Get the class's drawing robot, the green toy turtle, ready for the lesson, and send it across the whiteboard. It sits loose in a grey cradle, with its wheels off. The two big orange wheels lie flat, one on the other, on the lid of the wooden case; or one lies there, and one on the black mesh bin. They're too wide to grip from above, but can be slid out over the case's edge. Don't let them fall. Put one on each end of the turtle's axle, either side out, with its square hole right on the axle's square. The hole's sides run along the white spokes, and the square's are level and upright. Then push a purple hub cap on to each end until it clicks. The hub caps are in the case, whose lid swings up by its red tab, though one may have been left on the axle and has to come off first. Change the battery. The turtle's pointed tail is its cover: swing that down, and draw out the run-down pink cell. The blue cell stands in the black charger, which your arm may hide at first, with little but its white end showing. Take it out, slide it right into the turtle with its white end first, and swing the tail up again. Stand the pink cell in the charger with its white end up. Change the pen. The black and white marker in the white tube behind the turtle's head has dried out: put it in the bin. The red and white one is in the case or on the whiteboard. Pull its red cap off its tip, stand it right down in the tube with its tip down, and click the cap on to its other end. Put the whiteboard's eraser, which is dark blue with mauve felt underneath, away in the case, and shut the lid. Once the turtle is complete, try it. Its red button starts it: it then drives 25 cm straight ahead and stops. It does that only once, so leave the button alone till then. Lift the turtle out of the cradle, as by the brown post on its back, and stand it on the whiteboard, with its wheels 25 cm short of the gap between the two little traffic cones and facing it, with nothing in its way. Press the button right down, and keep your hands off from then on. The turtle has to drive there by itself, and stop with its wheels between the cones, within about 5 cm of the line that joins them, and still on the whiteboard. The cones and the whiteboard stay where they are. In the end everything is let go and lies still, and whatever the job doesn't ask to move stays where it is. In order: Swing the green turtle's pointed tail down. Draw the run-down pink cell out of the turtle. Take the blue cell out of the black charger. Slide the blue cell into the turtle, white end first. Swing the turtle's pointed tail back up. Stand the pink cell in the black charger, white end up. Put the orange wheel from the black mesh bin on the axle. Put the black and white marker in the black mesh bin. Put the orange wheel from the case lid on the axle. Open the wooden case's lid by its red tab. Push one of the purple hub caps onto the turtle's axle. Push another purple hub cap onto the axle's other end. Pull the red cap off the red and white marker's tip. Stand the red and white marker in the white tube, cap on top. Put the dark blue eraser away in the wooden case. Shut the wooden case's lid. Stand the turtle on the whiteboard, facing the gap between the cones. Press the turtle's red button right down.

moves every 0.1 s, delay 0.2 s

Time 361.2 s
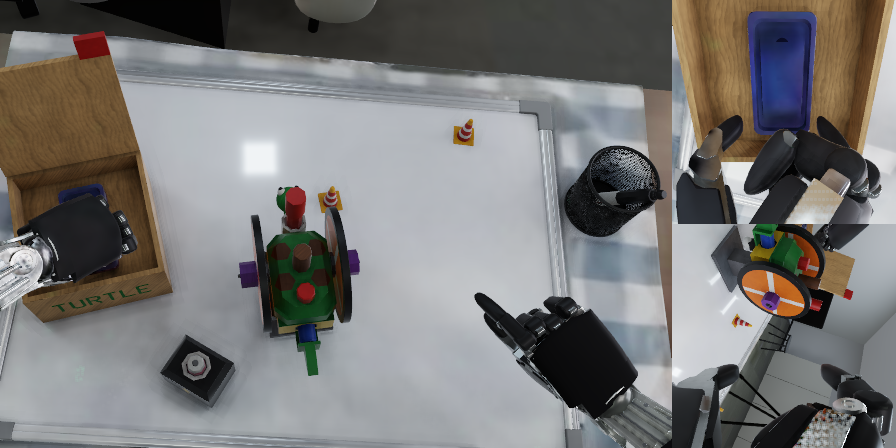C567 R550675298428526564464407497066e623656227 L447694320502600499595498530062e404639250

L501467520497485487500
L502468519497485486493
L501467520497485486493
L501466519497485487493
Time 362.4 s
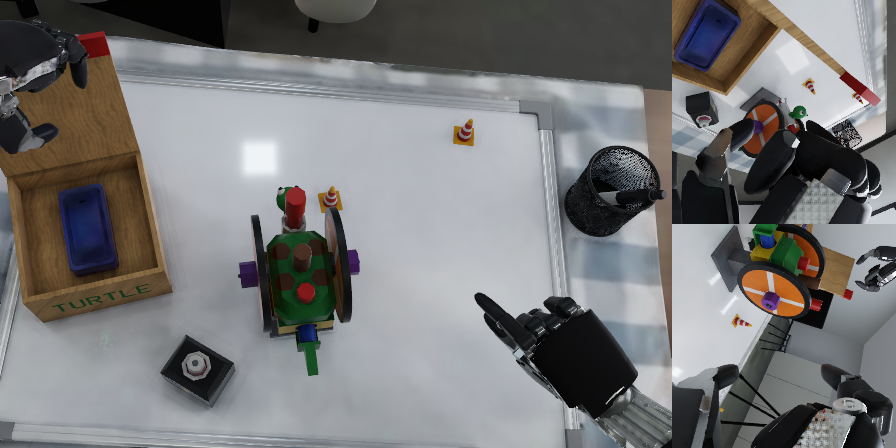C567 R550675298428526564464407497066e623656227 L448654342558581500545469584042e412638261

L502476519497485487500
L503486518497486487500
L503491517497486487500
L502503518496485486500
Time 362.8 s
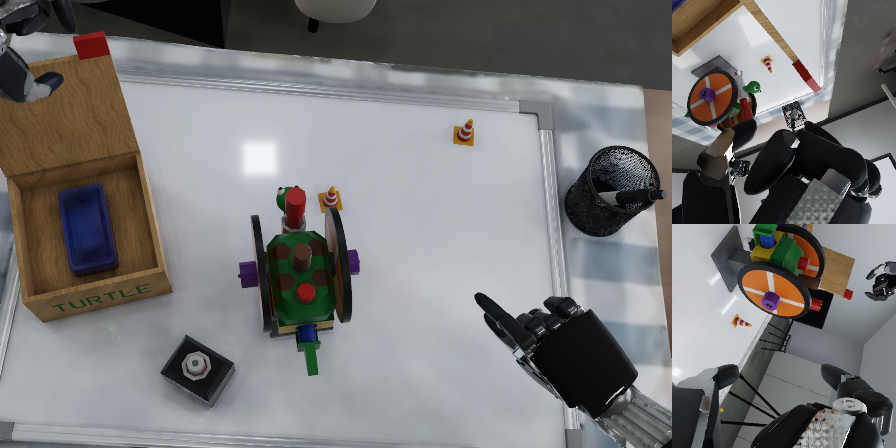C567 R550675298428526564464407497066e623656227 L449645349571570508521469593039e416635266

L503512519495484485500
L502517516495487488500e508505507
L502517512497490491500e506504505
L500509507499494496500
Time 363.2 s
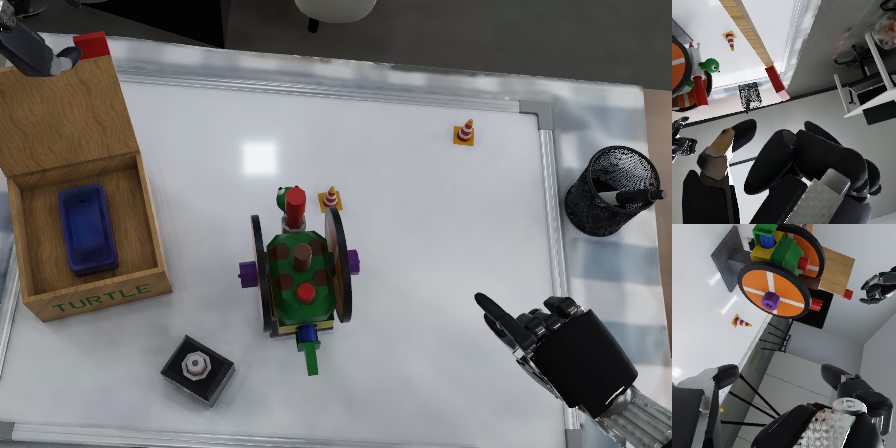C567 R550675298428526564464407497066e623656227 L450646357581554522490475596039e422637270

L500504502
hold
hold
hold
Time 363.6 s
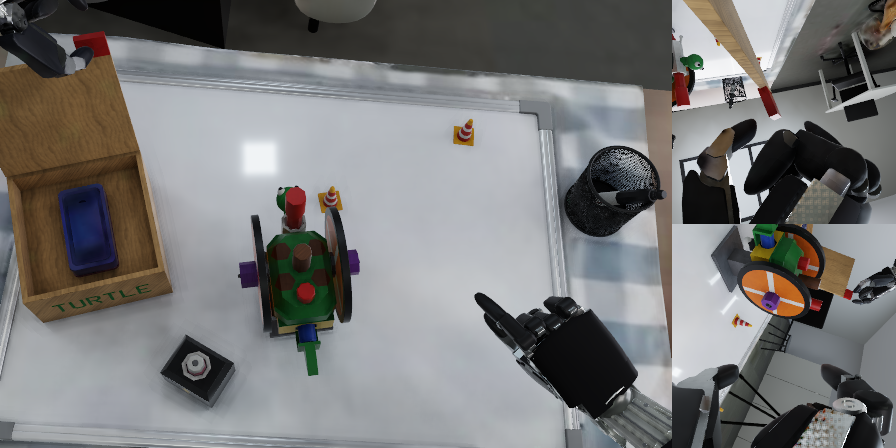C567 R550675298428526564464407497066e623656227 L450650360582550527482478596039e423639271

L501507498
L502515496
L501517496
L501515496
L501508497500500500482
L499503499500500500482
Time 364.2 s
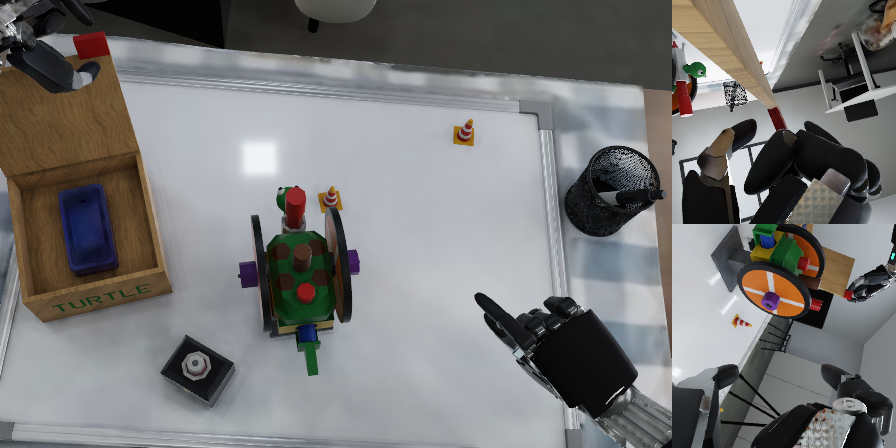C567 R550675298428526564464407497066e623656227 L451654359582550527482477596039e421641270

L499499500500500500495
hold
hold
hold
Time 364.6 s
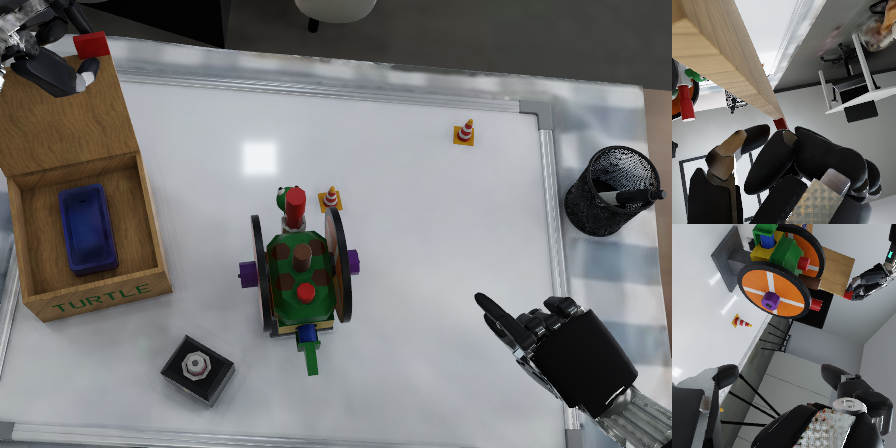C567 R550675298428526564464407497066e623656227 L451657358582550527482478596020e420642269

hold
L505499486505500502500
L509498473510499504500
L507503467511499505500
L507506468510499505500
L507509468510499505500
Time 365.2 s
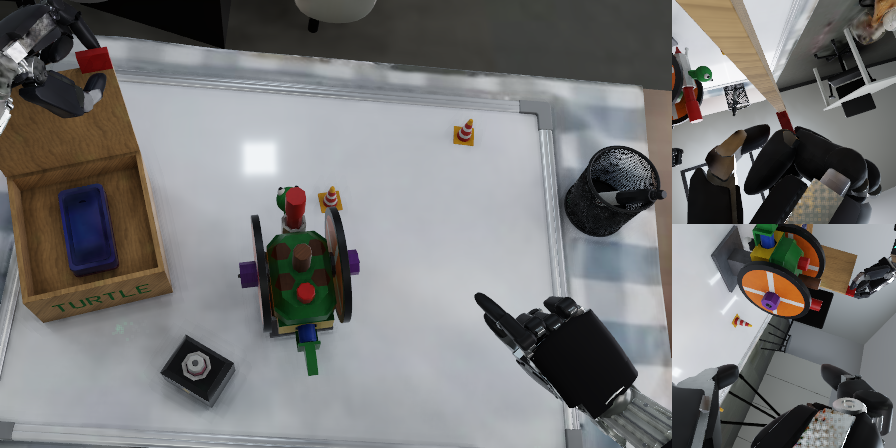C567 R550675298428526564464407497066e623656227 L454655351581549533482467593020e414643263

L508510469510499505500
L508514469510499505500
L508516470510499505500
L507520471509499505500e489496479
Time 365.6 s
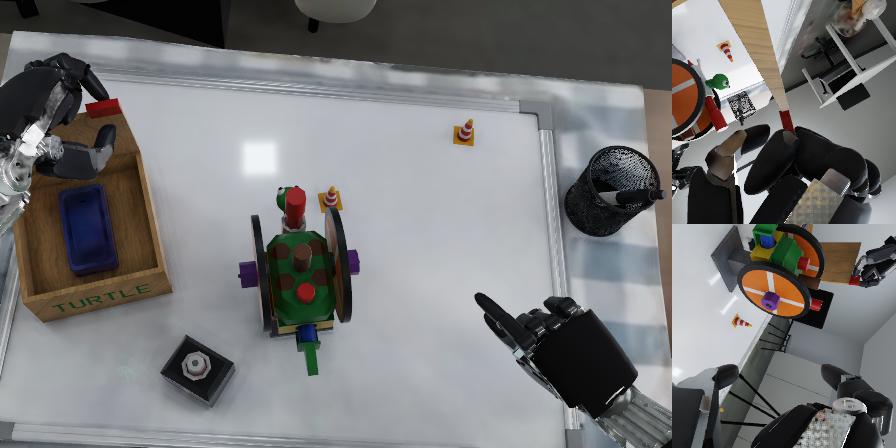C567 R550675298428526564464407497066e623656227 L457657338577547543484450585020e406645253

L507521472510499505500e491495481
L507523473510499505500
L507525475510499505500
L507528477509499505500
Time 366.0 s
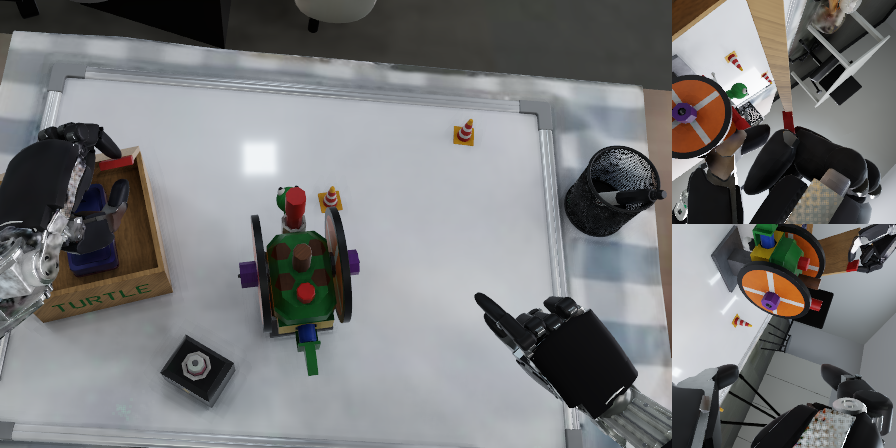C567 R550675298428526564464407497067e623656227 L460664327573543552486435574020e401645245

L507529478509499504500
L506530481510499504500
L505532482509499504500
L505533485509500504500
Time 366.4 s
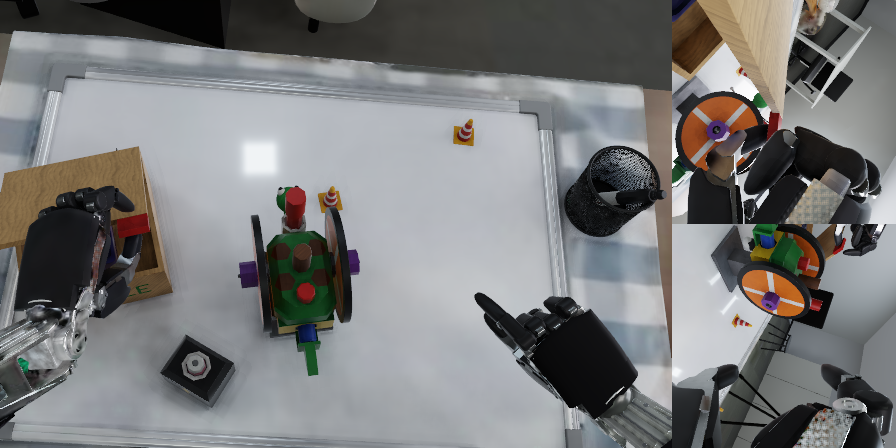C567 R550675298428526564464407497067e623656227 L463674318570538561489422562020e400650240

L505533487510500504500
L503533490510499504500e509539487
L503533492510499504500e512541484
L501532494508498502500
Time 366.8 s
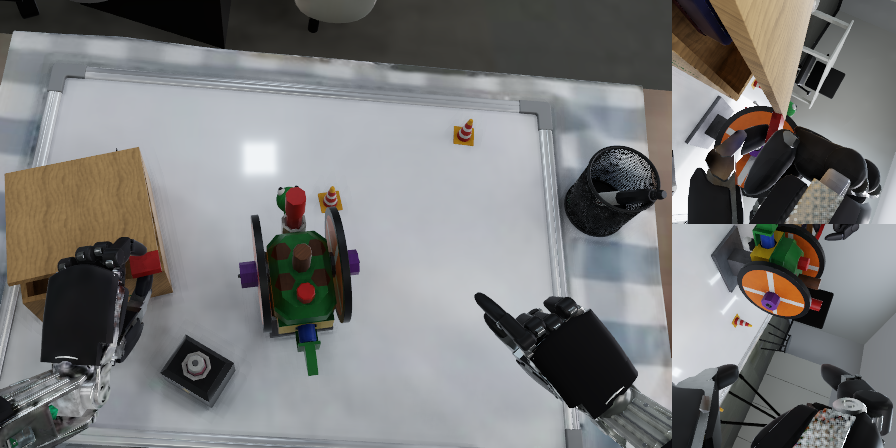C567 R550675298428526564464407497067e623656227 L464686313567532567495412547020e402659238

L501527496507499502500
L501515498503499501500
L501505499
L500501500500500500516
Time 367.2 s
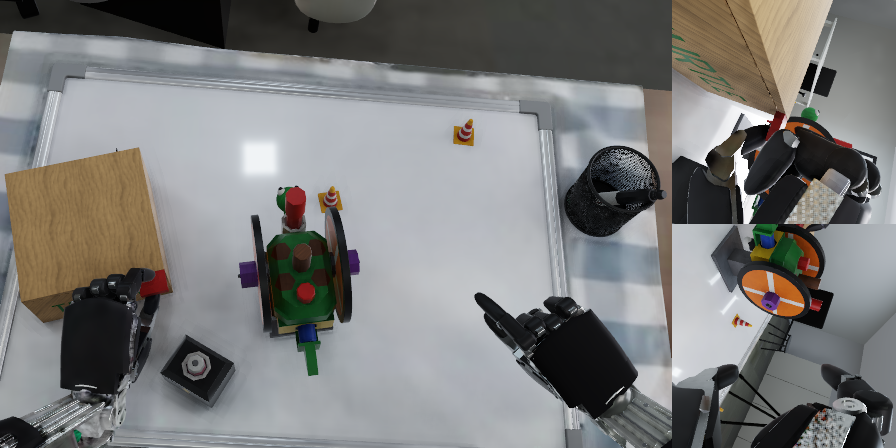C567 R550675298428526564464407497067e623656227 L464697311565526572498407536020e405671234

L500501499500500500516
L501500499500500500509
hold
hold
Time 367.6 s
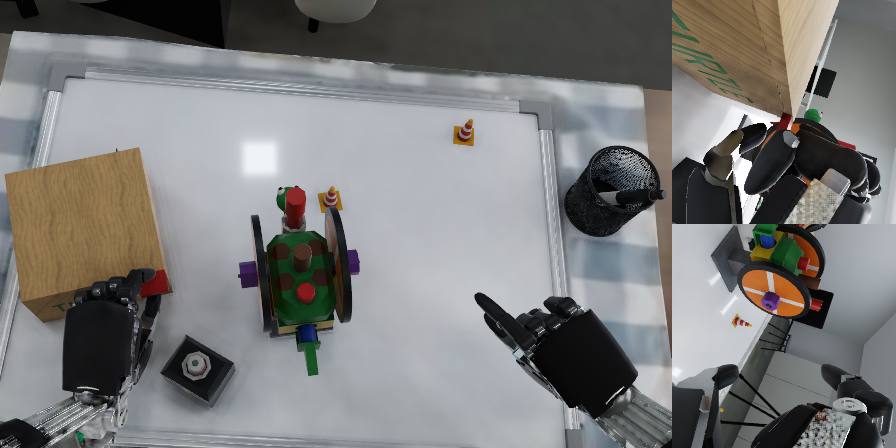C567 R550675298428526564464407497067e623656227 L464698311565526572498407536028e406672233

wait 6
R489495503490502498495 L502500487
R477489506481504496495 L504499475
R473485506481503496491 L495491478503502501500
R474488506482502496493 L487483486507503503500e492490477
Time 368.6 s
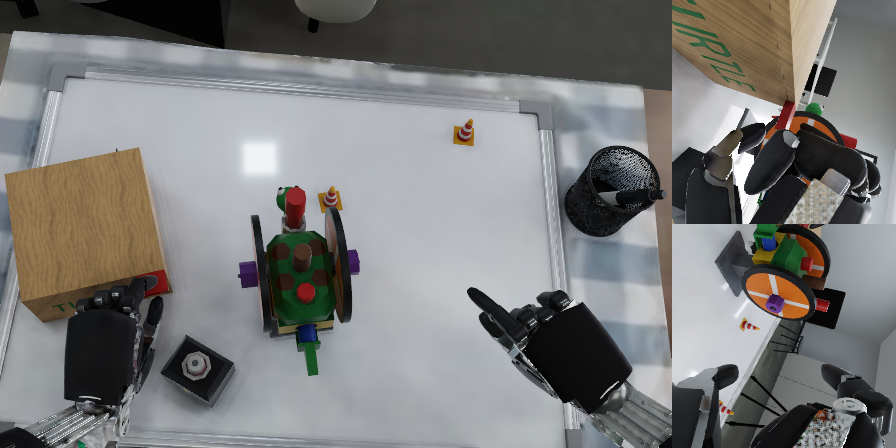C567 R549675299430532563463407505067e622655228 L465698309565526572498407535029e406672232

R475489507483500495491 L484479490508503505500e491486480
R476490507483499494494 L485479490507503506500
R477492508483500492492 L488478489508504509500
R476493508483499492494 L492477489509504511500
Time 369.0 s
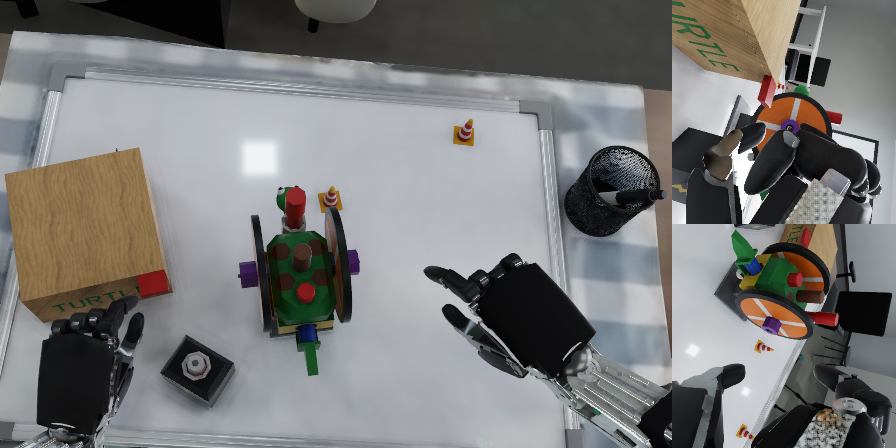C567 R536671302435557551456418536054e618655238 L461690301567521571504403526029e402668223

R476495508483498491491 L496478489508503512500e495485487
R476496508484497490493 L499478490508502513500e496486488
R476497508484497489495 L502483491506500512500
R476498508484497488500 L506486492505500512500
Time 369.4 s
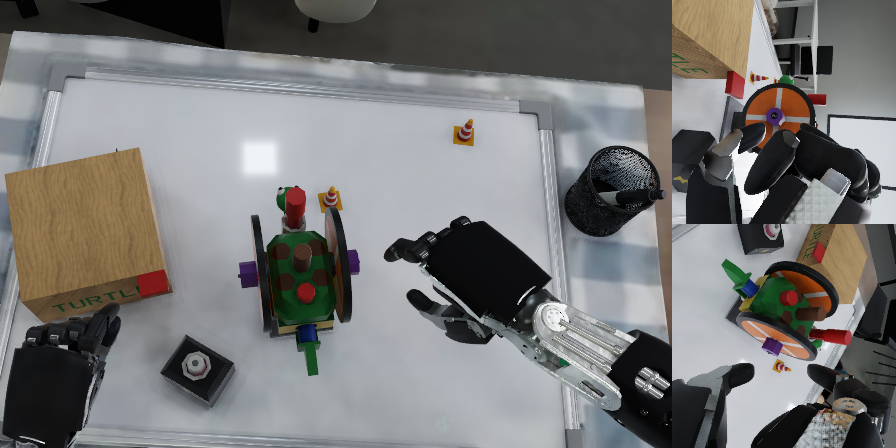C567 R527669306443576531446436555041e609653250 L459680297567522571520403511029e399660219

R475499509486497487500 L504492496503501507500
R475501509486497487500 Le504511489
R475503508486497486500 Le506518485
R474504508487497485500
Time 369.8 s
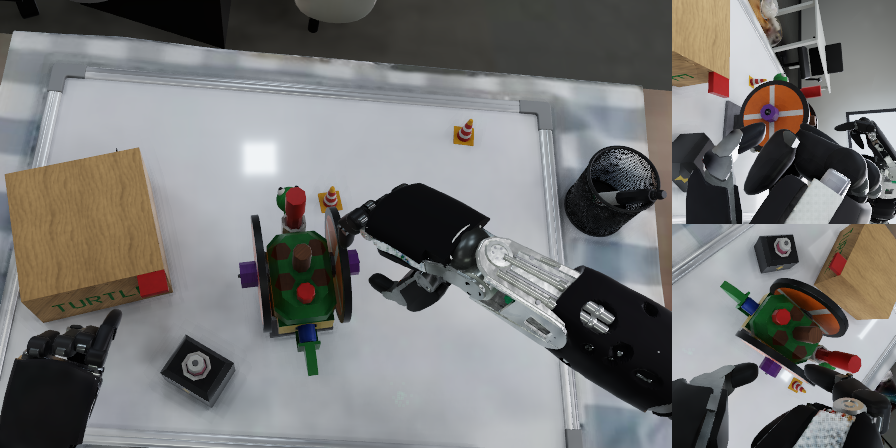C567 R516669309457590508434462565036e596649262 L460675294565526572533406504029e397656218

R477504507489498487500
R481504507491499489500e464480510 Le505512491
R490502505496499494500e480483504 Le505512491
R498499503
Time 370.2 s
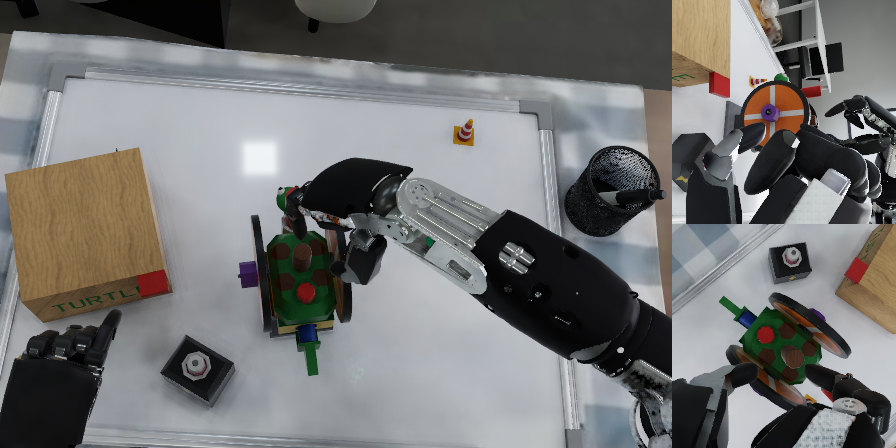C567 R506671312475596488427490567036e581644270 L460675294565526572533406505029e399660214

hold
hold
hold
R500506501
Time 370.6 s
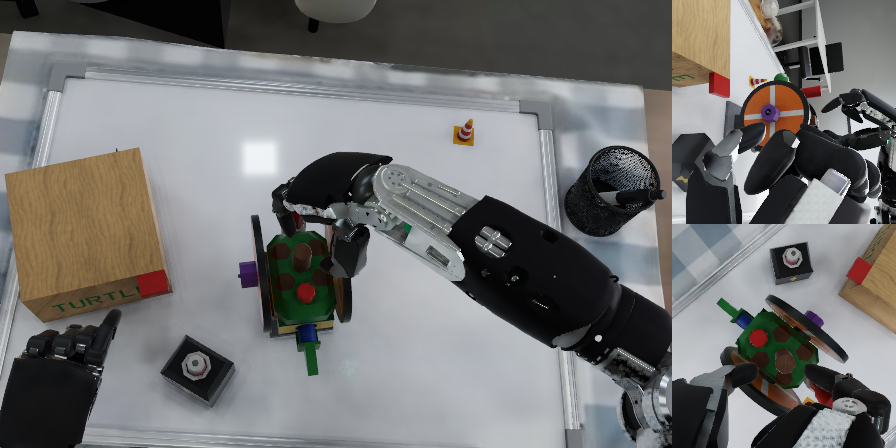C567 R505672313479597486426493567036e576640271 L460675294564526572532406505029e400663212

R499513500
R499517499
R498517499e498496500
R499510500e498492500
hold
